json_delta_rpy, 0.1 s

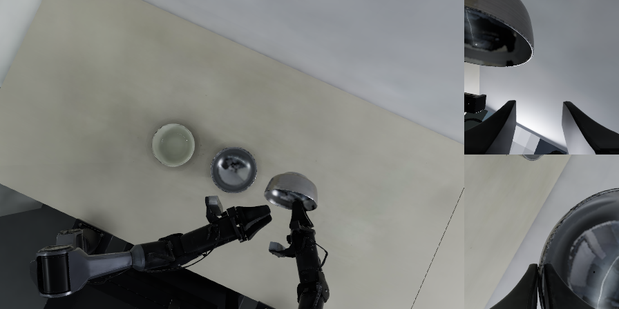R 352 -204 173, 78 49 -40, 15 47 87, 5. L 306 -115 321, 72 -69 -4, 38 34 86, 38. Camera 373 -3 1327, 3 1 -100, 42 -91 0

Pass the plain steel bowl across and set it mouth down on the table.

{"right": {"position": {"x": 0.8, "y": 0.1, "z": 0.6}, "rotation": {"roll": 0.2, "pitch": -0.2, "yaw": 0.5}, "grip": 0.00}, "left": {"position": {"x": 2.7, "y": -2.6, "z": -0.3}, "grip": 0.39}}
